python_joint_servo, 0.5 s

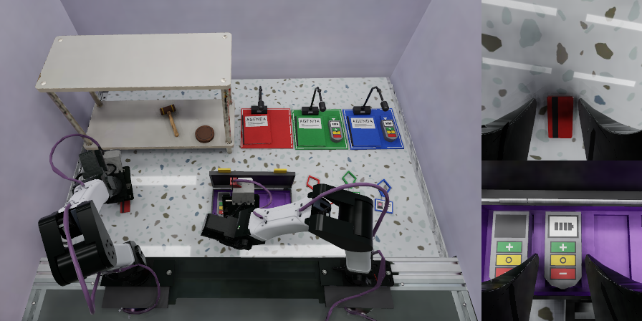R joints 79 108 58 -24 55 70, 189 12 31, 83 -1 -55, -1 -100 1, 51. L joints 22 75 31 -17 5 11, 238 394 18, 47 9 -88, 18 -98 -1, 50. Camera -176 -5 964, 49 2 -87, 0 -100 -2
right.servo_j([1.381, 1.885, 1.015, -0.417, 0.967, 1.220])
right.gripper.move(0.051)
left.servo_j([0.390, 1.314, 0.533, -0.299, 0.095, 0.190])
left.gripper.move(0.050)

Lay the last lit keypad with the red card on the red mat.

right.servo_j([1.381, 1.889, 1.015, -0.413, 0.967, 1.220])
right.gripper.move(0.012)
left.servo_j([0.391, 1.328, 0.536, -0.306, 0.097, 0.190])
left.gripper.move(0.010)
